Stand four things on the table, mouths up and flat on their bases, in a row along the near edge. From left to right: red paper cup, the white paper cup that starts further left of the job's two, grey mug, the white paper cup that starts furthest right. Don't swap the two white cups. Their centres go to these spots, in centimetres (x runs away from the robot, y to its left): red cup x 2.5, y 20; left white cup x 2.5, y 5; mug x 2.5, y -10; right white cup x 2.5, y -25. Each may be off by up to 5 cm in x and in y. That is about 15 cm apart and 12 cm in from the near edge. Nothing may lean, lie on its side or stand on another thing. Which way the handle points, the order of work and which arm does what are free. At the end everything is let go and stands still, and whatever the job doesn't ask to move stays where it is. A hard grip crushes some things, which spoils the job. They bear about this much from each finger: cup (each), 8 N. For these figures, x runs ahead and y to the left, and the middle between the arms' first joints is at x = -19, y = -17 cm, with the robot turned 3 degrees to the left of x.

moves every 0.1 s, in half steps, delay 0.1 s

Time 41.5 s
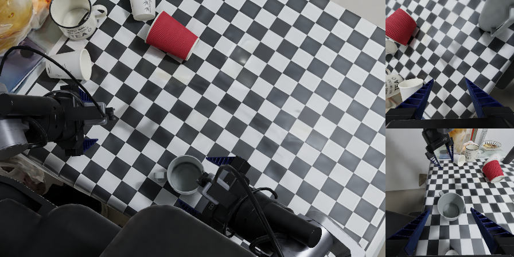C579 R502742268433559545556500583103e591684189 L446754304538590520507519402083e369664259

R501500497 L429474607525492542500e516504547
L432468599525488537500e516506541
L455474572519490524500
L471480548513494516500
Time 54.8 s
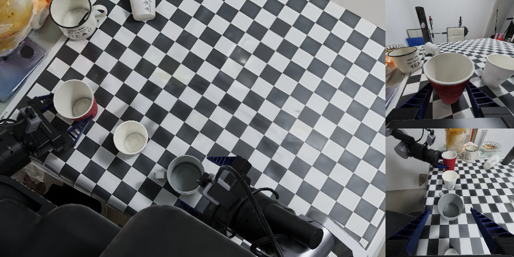C579 R502741268433559545556500583103e591683188 L438759313573521565566500425075e373683240

L497502499500500500529
L490496491500500500519
L483490486
L466478471
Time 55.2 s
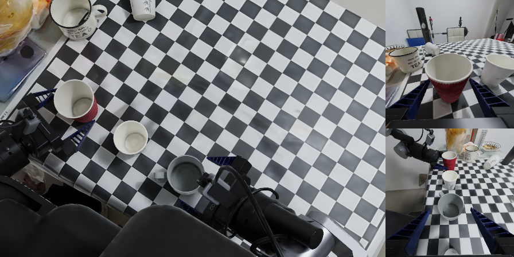C579 R502741268433559545556500583103e591683188 L437758312573521565566500425103e373681239

L455464461
L443456448
L437452445
L435458445
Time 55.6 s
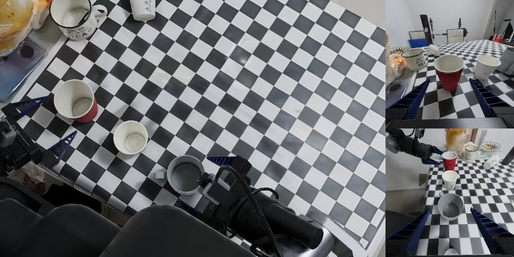C579 R502741268433559545556500583103e591683188 L428750304574520565566501425103e370672236

L438466448
L458482464
L473492479
L488496492
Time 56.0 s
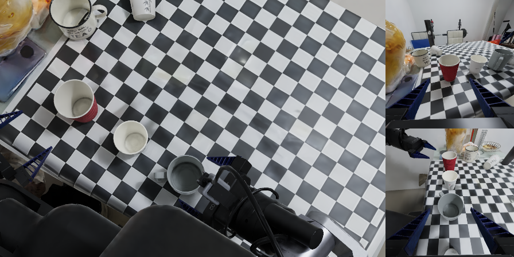C579 R502741268433559545556500583103e591683188 L418744295574520565566500425103e368664232

L495500498
hold
hold
hold
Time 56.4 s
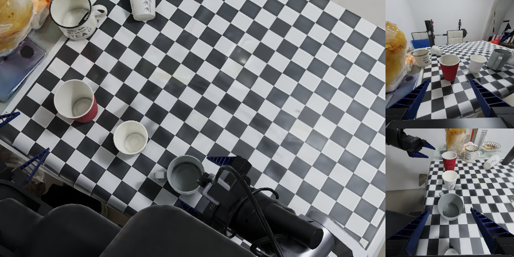C579 R502741268433559545556500583103e591683188 L417744295573520565566500425103e368663232

hold
hold
hold
hold
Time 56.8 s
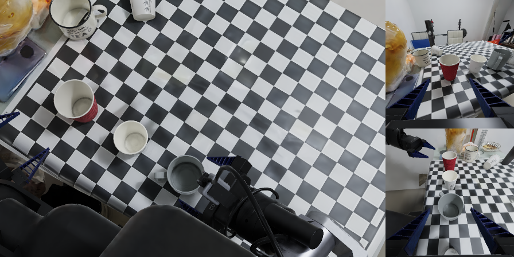C579 R502741268433559545556500583103e591683188 L417744295573521565566501425103e368663232

hold
hold
hold
hold
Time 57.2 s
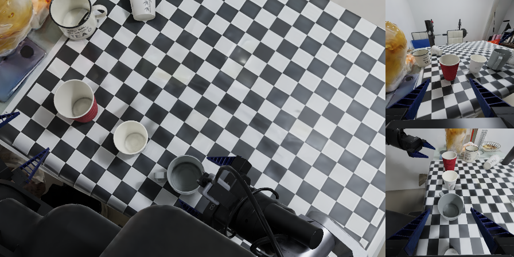C579 R502741268433559545556500583103e591683188 L417744295573521565566501425103e368663232

hold
hold
hold
hold
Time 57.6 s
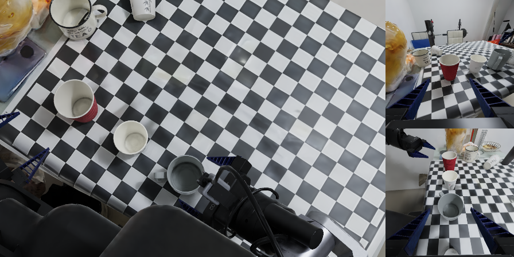C579 R502741268433559545556500583103e591683188 L417744295573521565566501425103e368663232

done
